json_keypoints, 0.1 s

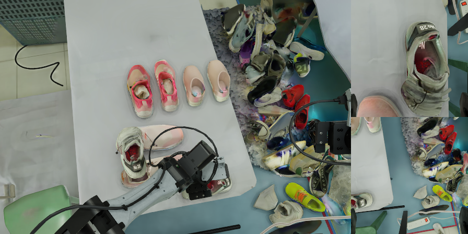R 276 -352 419, 47 0 -88, -1 -100 -1, 98. L 240 -67 142, 9 -41 -91, -99 -10 -5, 96. Camera 98 32 1052, 35 -3 -93, -7 -100 0
{"right": {"points": [220.1, -352.5, 525.2, 276.6, -293.1, 419.5, 275.8, -411.3, 418.7]}, "left": {"points": [229.2, -16.9, 250.8, 182.1, -72.6, 139.1, 297.6, -60.7, 145.0]}}

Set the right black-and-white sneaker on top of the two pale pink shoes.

{"right": {"points": [220.1, -352.5, 525.4, 276.8, -293.1, 419.8, 275.9, -411.3, 419.0]}, "left": {"points": [220.9, -12.1, 235.1, 165.1, -64.5, 125.7, 282.2, -57.2, 125.3]}}
